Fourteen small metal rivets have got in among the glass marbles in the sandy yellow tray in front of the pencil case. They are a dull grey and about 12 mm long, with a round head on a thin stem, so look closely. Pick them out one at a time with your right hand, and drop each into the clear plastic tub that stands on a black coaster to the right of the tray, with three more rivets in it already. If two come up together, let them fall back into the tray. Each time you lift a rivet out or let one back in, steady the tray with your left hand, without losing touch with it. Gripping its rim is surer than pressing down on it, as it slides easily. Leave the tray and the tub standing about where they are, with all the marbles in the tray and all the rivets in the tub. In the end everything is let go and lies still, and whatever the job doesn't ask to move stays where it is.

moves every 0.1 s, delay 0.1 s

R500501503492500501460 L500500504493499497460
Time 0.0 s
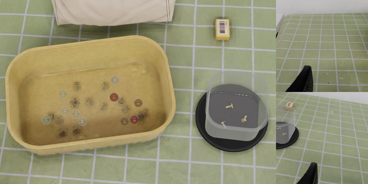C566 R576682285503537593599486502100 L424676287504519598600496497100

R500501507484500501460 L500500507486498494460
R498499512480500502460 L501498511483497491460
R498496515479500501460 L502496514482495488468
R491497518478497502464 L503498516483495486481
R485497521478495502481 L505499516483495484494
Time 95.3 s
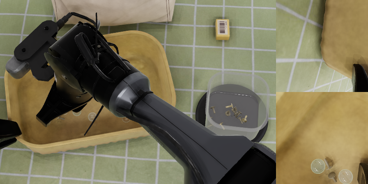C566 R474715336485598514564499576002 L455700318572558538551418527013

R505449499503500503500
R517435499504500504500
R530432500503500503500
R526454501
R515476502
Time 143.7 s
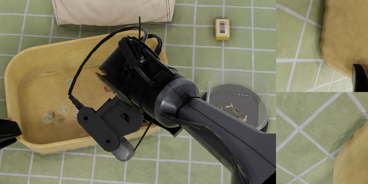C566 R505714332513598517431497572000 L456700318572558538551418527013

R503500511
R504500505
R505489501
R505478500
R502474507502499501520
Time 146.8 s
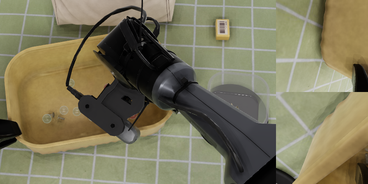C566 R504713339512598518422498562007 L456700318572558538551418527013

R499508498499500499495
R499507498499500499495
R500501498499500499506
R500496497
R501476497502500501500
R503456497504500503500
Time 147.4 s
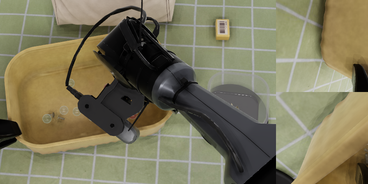C566 R503713339512598518422498562007 L456700318572558538551418527013

R513440496505500504500
R523429495506500504500
R522448497504500502500
R516470499
R510486500
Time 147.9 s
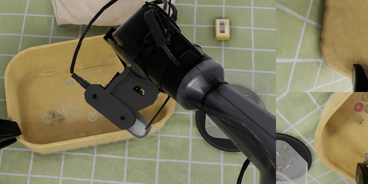C566 R506696337507597524422490561007 L456700318572558538551418527013

R508491499
R506490500
R506488501
R505489501
R503492501
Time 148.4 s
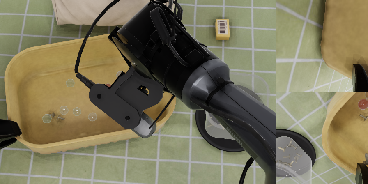C566 R508695336508597523422491561007 L456700318572558538551418527013

R500495501
R499497501
R499498502
R499499501
hold
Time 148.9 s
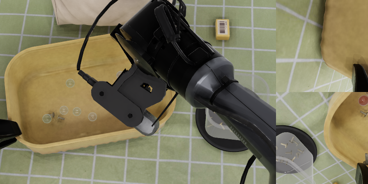C566 R509693336508597524422491561007 L456700318572558538551418527013

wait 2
R510500498499507503500
R520501496498514505500
R528503494496520506500
R530505493496522507500
R530505493496523507500
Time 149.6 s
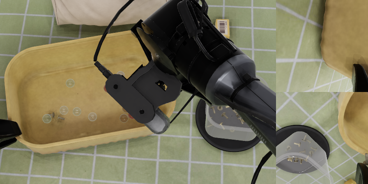C566 R515692335507598520431490572007 L456700318572558538551418527013

R529505493496523508500
R529505493496522508500
R529505492496522508500
R528509493496522507500
R527513493496523507500
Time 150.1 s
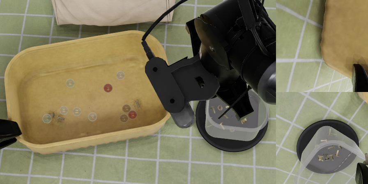C566 R528693331503599513458489590007 L456700318572558538551418527013

R521521495496523508500
R515527496496523508500
R507529498498516506500
R502528499499509503500
R499523499499504501514
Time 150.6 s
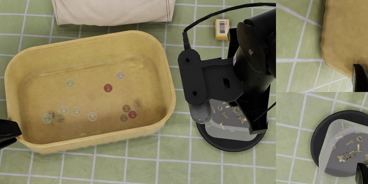C566 R536700329497600509484490598007 L456700318572558538551418527013

R499519499499502500506
R500510498
R500504498
R496491497499505501500
R493478497498509501500
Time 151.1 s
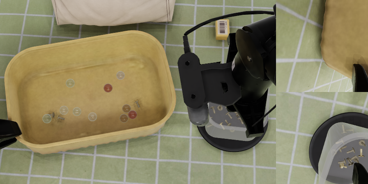C566 R535703330497599510486490598013 L456700318572558538551418527013

R486476499498515502500
R480480499498520502500
R476491499497523502500
R474498499497524501500
R475504499496524501500
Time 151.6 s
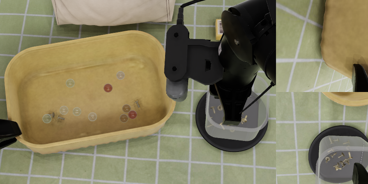C566 R529694331495599510510490599013 L456700318572558538551418527013

R475506500496524500500
R476505501496525500500
R476505501497525500500
R476505501498525501500
R475505501499524502500
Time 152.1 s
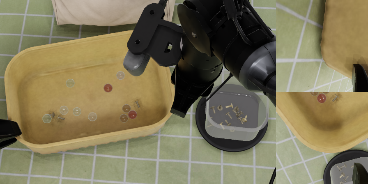C566 R518694332496600508543495590013 L456700318572558538551418527013

R476506501499524503500
R476507502499524503500
R477512501498524502500
R478516501497524502500
R483521500497517500500
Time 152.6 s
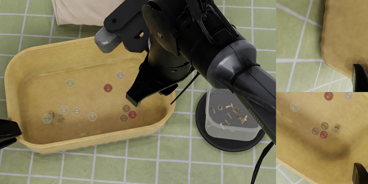C566 R507695334494599509570498571013 L456700318572558538551418527013

R488522499497510499500
R492521499497505498500
R494518500498502498500
R495516500
R496514499499501498500
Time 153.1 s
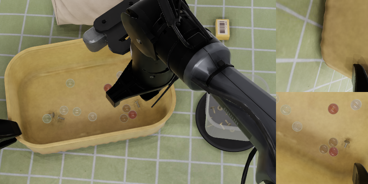C566 R503701334495600507578500562013 L456700318572558538551418527013

R496513499
R496513499499501498500
R496513500
R497510500
R498508500
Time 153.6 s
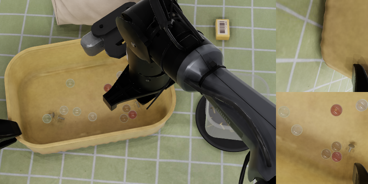C566 R502705333497600505579500561013 L456700318572558538551418527013

R498506500
R498505500
R499505500
R499505500
R499504500
R499503501
hold
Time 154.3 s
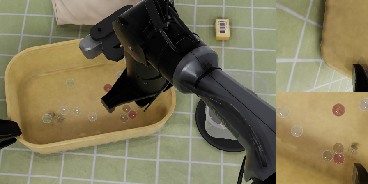C566 R502706333498600504579499561013 L456700318572558538551418527013

hold
hold
hold
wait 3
R495505502501501498505
R490509504503501495505
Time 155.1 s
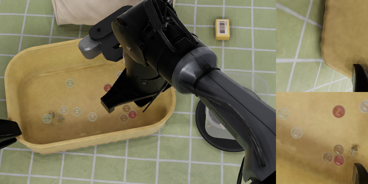C566 R502707333498600505579499561013 L456700318572558538551418527013

R492515502502501496500
R497519499500500497500
R500520498
R503521500
R504516499499501499495
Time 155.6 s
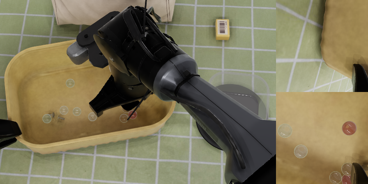C566 R498712335501600508579495561017 L456700318572558538551418527013

R504510498499501499495
R504505498499501499493
R504503498499500499494
R504503498499500499495
R504503498499500499495
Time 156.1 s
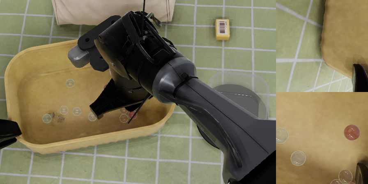C566 R498715335501600508579495561007 L456700318572558538551418527013

R504503498499500499495
R504503498499500498495
R504498498499500498506
R503492498
R505471498501500500500
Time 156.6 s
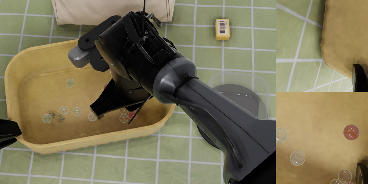C566 R498715335501600508579494561007 L456700318572558538551418527013

R505450498503500502500
R517437498505500504500
R530435497506500504500
R527456498504500503500
R515477499
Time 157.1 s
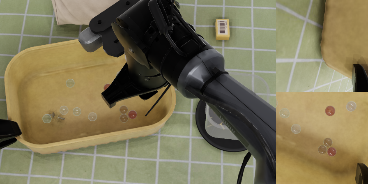C566 R504697334498599513580494560007 L456700318572558538551418527013

R504492499
R500496499
R499495499
R499495500
R499495500
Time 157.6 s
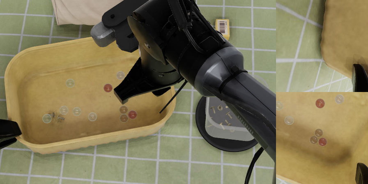C566 R507694333498599513580494560007 L456700318572558538551418527013

R499495500
R499496500
R498497501
R499498501
hold
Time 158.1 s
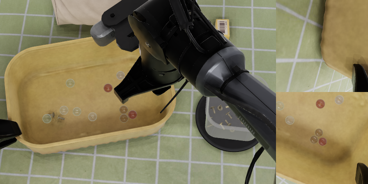C566 R507694334498599514580494560007 L456700318572558538551418527013

hold
hold
R514500498499498500500
R529501496498495499500
R529503496498495499500
R532505497499495499500
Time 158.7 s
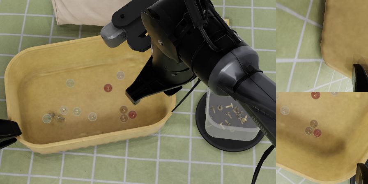C566 R512692332498599512578494563007 L456700318572558538551418527013

R535505496499494500500
R534505495499493500500
R537508496499493500500
R538512496499492499500
R531512496499493499500
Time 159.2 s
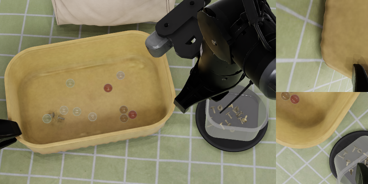C566 R525693330498600510573495568007 L456700318572558538551418527013

R521520497499494500500
R513527498499495500500
R506529499500496500500
R503527500
R501523500500499500514
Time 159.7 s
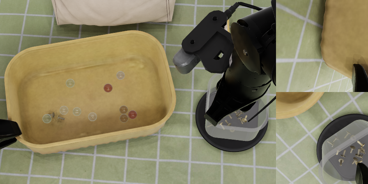C566 R535700329498600509566495575007 L456700318572558538551418527013

R501519500499500500505
R501510499
R501503499
R492487499499500501500
R483471499
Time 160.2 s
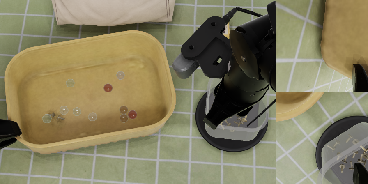C566 R535703329498600509566495575012 L456700318572558538551418527013

R469474500499497503495
R459484499500495505495
R455496498499494506495
R468504498498496504495
R468506498498496504500
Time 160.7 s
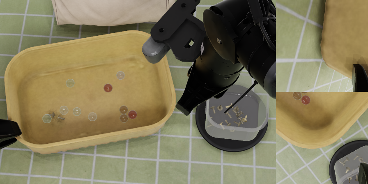C566 R522693331491599510562497579000 L456700318572558538551418527013

R464505499498495505500
R457504501499494506500
R467505499499495504506
R467505499499495504500
R463505499499494505500
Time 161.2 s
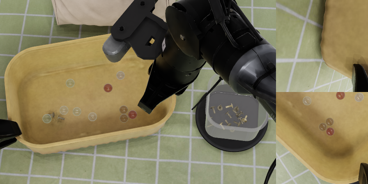C566 R509693332484598509557501582000 L456700318572558538551418527013

R457504501499493506500
R468504499499495504500
R467505498499495504500
R463505498499494504500
R457504500499493505500
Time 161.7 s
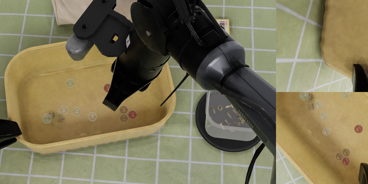C566 R494693334476597509550505586000 L456700318572558538551418527013

R468505498498495504500
R467508497499495504500
R464510498499496504500
R462511500500496504500
R470511498500497503500
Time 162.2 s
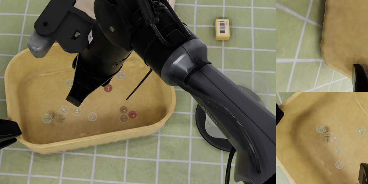C566 R479694335469595508543507590000 L456700318572558538551418527013

R479516497
R486520497
R490522500498501500500
R491520501
R490516501
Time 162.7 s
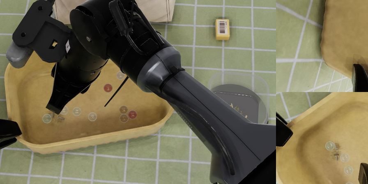C566 R473700335468595506540508591000 L456700318572558538551418527013

R490513501
R491512501499501501500
R491512500
R492512500
R494511498
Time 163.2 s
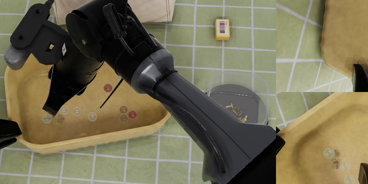C566 R471703336468594506541508591000 L456700318572558538551418527013

R495508498
R495506498
R496505499
R496505499
R496505499
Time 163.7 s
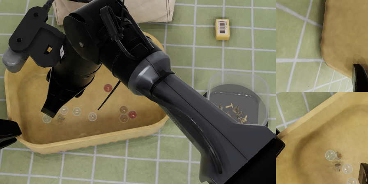C566 R470705335468595505540508591000 L456700318572558538551418527013

R496504499
R497503500
R498500501
hold
hold
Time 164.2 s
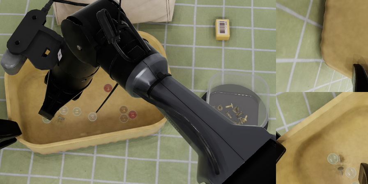C566 R469706335468594505541509591000 L456700318572558538551418527013

hold
hold
R496506500
R492511500
R493517500500500499500
R496520499499500498500
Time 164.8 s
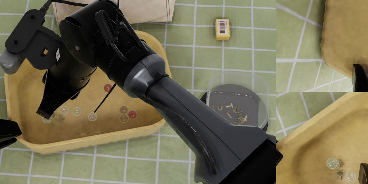C566 R468707336467594505541509591000 L456700318572558538551418527013

R499519500
R500517501
R502510502
R503507500
R506505496
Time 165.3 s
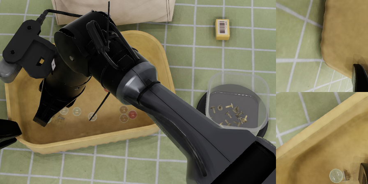C566 R466714335468595505542510590000 L456700318572558538551418527013

R508503493
R509502490
R510501488
R510502487
R510502487
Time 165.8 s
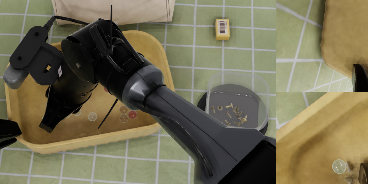C566 R469715333468595505543509590000 L456700318572558538551418527013

R510502487
R510502486
R511502486
R511502486
R508501489
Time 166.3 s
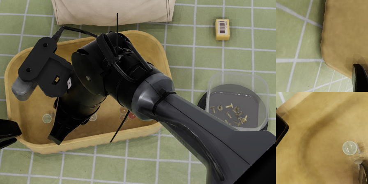C566 R472715328468595506543509590000 L456700318572558538551418527013

R505501493
R504486495499500498500
R505472495498501496500
R509473495498503495516
R513480495498503494516
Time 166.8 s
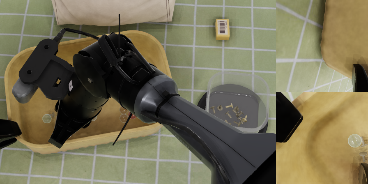C566 R473711326469595504544510589003 L456700318572558538551418527013

R515490496498503494510
R514495495498503495500
R514495497498503495500
R515495497499503495500
R517497496498503494500
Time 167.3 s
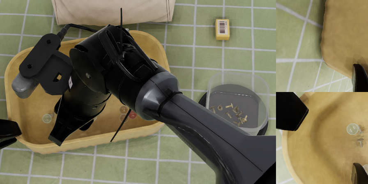C566 R475707325473596503549510587015 L456700318572558538551418527013

R514498497498502495500
R512499497498501496500
R510499498499500497500
R509499499
R509499499
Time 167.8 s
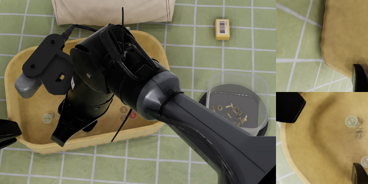C566 R477706324476597503551510586015 L456700318572558538551418527013

R509500499
R508500500
R505500500
R503500500
hold
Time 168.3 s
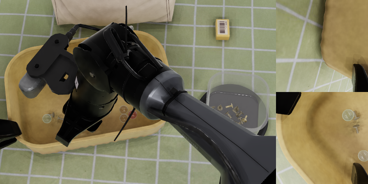C566 R479706324477597502551510586015 L456700318572558538551418527013

hold
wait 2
R485503499498502503495
R469505498496503507495
R470505498496503506494
R471506495496503507495
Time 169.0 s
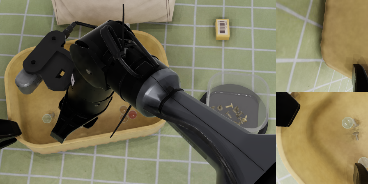C566 R476707325475597502552512584010 L456700318572558538551418527013

R472507493495502507495
R478512495497502506495
R484517496498501504500
R489518498
R492519499
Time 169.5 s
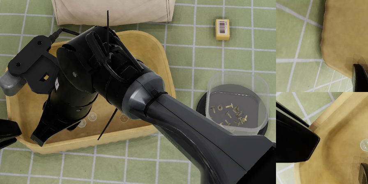C566 R469710324470595499554518582000 L456700318572558538551418527013

R493515500
R494511500500500502506
R495506503
R496504507
R497503511
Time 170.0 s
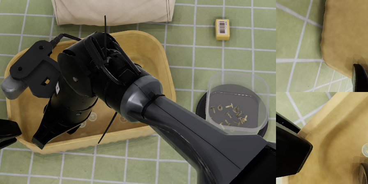C566 R469714324470595499554518582000 L456700318572558538551418527013

R498502515
R500501515
R500501514
R500501513
R500501513
